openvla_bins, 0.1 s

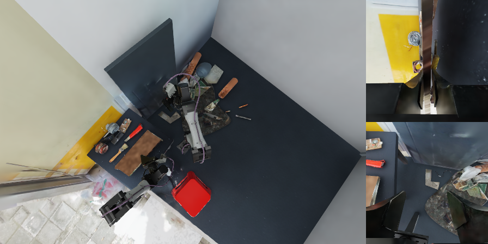R -81 -138 1005, -67 -27 69, 57 -79 24, 84. L -272 237 1074, -42 -74 52, 26 45 85, 14. Camera 1524, 0 -26 -96

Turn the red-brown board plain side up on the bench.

128 128 128 128 128 128 247 129 130 132 127 127 129 0
